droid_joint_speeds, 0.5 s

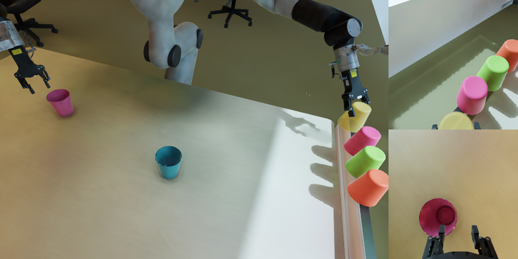R joints 47 65 -54 -91 42 49 44, 458 -249 120, 24 46 -85, 76 -64 -13, 44. L joints 49 46 -62 -81 -63 44 -2, 189 799 147, 51 50 -70, 71 -71 0, 61. Camera 919 454 619, -67 -19 -72, -33 94 5

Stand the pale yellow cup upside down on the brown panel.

[-0.03, -0.09, -0.02, 0.06, -0.02, -0.03, -0.06, 0.57, -0.03, 0.12, 0.07, 0.23, 0.03, -0.09, -0.12, 0.27]
